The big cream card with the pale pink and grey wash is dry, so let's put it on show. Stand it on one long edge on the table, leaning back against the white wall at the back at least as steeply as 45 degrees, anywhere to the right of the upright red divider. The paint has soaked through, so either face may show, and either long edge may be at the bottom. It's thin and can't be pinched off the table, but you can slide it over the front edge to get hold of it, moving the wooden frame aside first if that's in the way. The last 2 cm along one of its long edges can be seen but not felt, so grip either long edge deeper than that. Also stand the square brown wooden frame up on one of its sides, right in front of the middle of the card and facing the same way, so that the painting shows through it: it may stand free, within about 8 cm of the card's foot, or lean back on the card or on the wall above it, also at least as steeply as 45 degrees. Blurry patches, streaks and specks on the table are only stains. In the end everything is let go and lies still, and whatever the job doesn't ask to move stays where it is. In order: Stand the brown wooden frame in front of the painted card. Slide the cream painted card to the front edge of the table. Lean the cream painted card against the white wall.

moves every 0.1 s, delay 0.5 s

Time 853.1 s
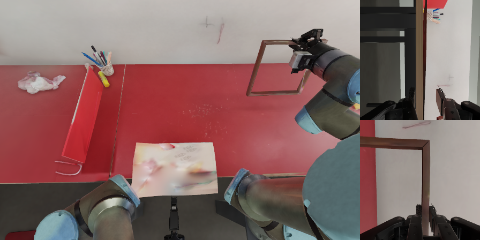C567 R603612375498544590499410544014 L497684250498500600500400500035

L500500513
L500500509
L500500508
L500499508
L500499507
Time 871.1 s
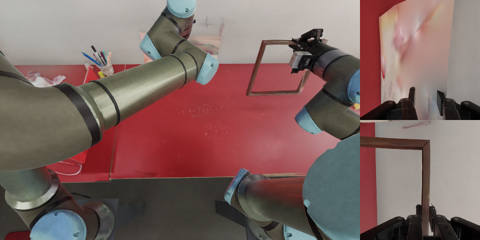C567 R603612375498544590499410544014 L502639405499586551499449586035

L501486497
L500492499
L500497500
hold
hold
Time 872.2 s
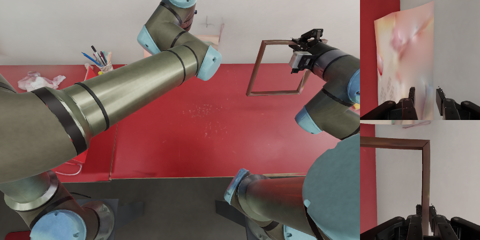C567 R603612375498544590499410544014 L503630403499585553499447585035

L411438454499470482500
L406439443499467479500
L404444433499466478500
L406451424499465478500
L412459418499465479500
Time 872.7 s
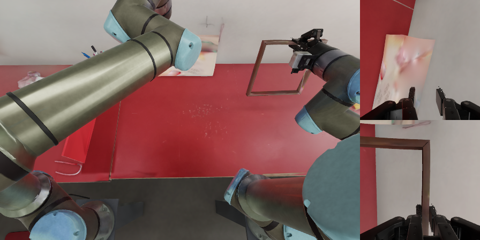C567 R603612375498544590499410544014 L482613396499585552472450582035

L420469415499466479500
L430478416499468480500
L441486421500471482500
L453492429500474484500
L464497441500479487500
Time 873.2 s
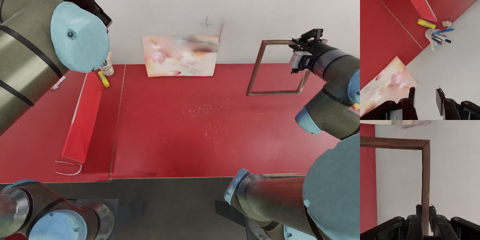C567 R603612375498544590499410544014 L440587368500586551421469553035

L474500455500484490500
L485501472500490494500
L494501488500496497500
L499501498
hold
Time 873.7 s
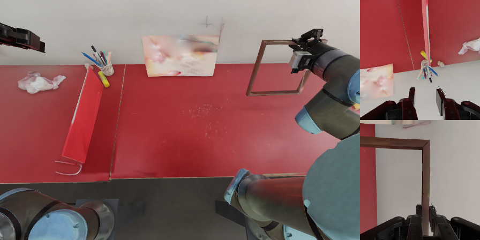C567 R603612375498544590499410544014 L412578332501586551401495510035

hold
hold
R498500502
R491502510499500499490
R480504521
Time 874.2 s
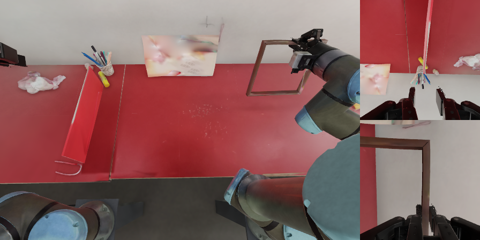C567 R603612375498544590499410544014 L407578322502586552400503499035

R466507532498500499490
R452509540498500499490
R438511545
R424513547499500498490
R411514544
R399515538502500499490
R390516529504500500490
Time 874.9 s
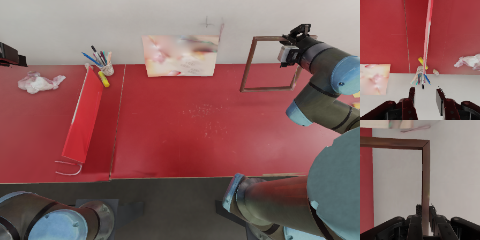C567 R594614383499545589498411545014 L407578322502586552400503499035

R387516518505500501490
R390515508504500501490
R399515498505500502490
R414513492504500502490
R433511490504501502490
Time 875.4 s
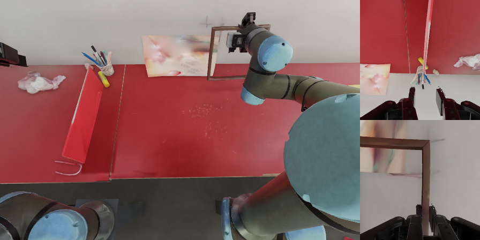C567 R556620402500545589497411545014 L407578322502586552400503499035

R459506492
R482504496
R496501499
hold
hold
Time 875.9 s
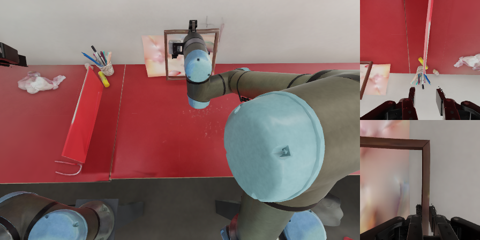C567 R511626404499539592499408539014 L407578322502586552400503499035

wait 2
R500502506
R500504511
R500506515
R501508511
R501509507
R501507503
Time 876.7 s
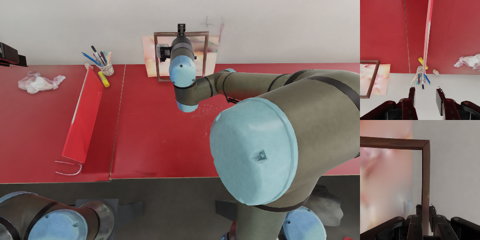C567 R503628402499537593499407537014 L407578322502586552400503499035

R500505502
R500503501
R500502501
R500501501500499500516
R500500501500499500516
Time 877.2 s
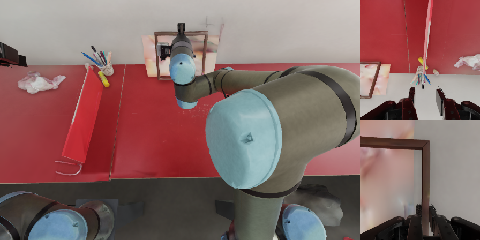C567 R503631407499537593499407537014 L407578322502586552400503499035

R501500501500500500516
R501500500500500500509
hold
hold
hold
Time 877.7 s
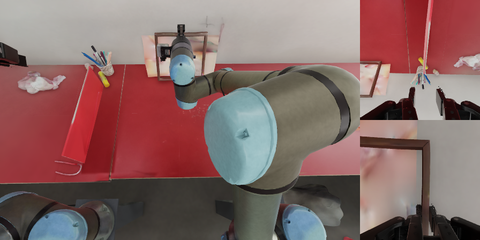C567 R503632407499537593499407537017 L407578322502586552400503499035

hold
hold
hold
hold
R500498495500500500521
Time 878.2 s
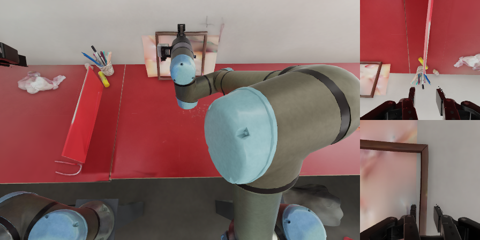C567 R503632407499537593499407537030 L407578322502586552400503499035

R500496491500500500521
R500494489501500500521
R499494490501500500509
R500496491
R500496492
R500492493500500500536
R499487493500500500536
R499485492500500500536
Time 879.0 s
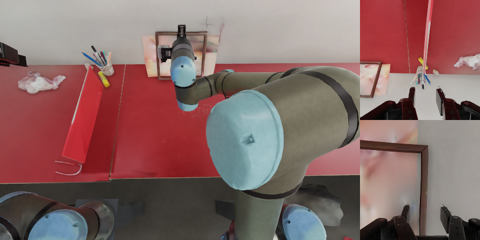C567 R503631404499537593499407537051 L407578322502586552400503499035

R499485492500500500524
R499488494500500500512
R500493497
R500498499
hold
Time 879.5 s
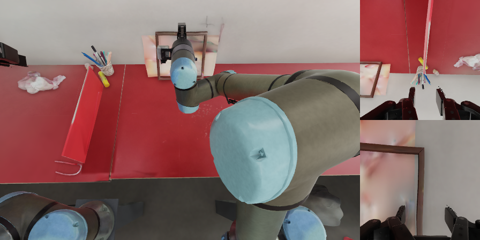C567 R503628401499537593499407537069 L407578322502586552400503499035

hold
hold
R508498499
R531494496499501500500
R562488491
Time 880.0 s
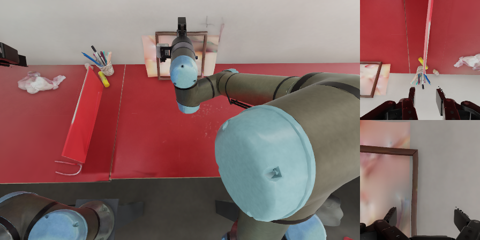C567 R503624399499537593499407537087 L407578322502586552400503499035

R590483480498500500500
R604482466
R606483450
R597488437
R582493429
R562499428
R543503436502500500500
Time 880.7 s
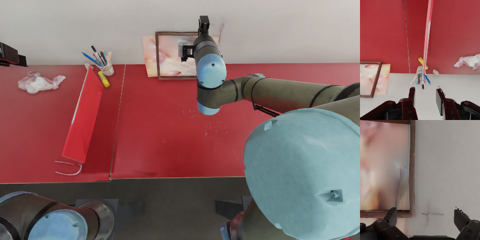C567 R527620395499539592499408539087 L407578322502586552400503499035

R526505449
R514504468
R505501486
R501501497
hold
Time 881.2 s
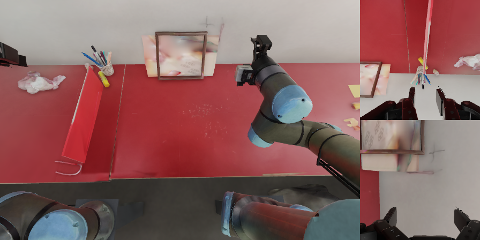C567 R565616366499539592499408539087 L407578322502586552400503499035

hold
hold
hold
hold
hold
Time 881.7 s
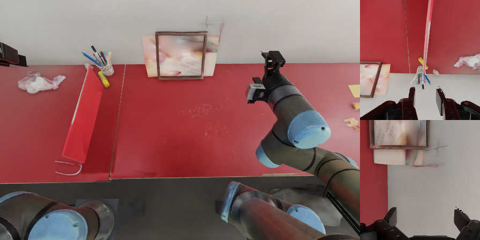C567 R570617355499537593499407537087 L407578322502586552400503499035

hold
hold
hold
hold
hold
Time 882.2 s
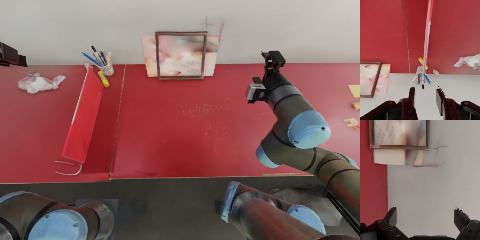C567 R570617355499537593499407537087 L407578322502586552400503499035

hold
hold
hold
hold
hold
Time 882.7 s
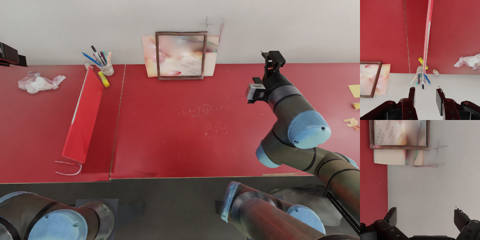C567 R570617355499537593499407537087 L407578322502586552400503499035

done
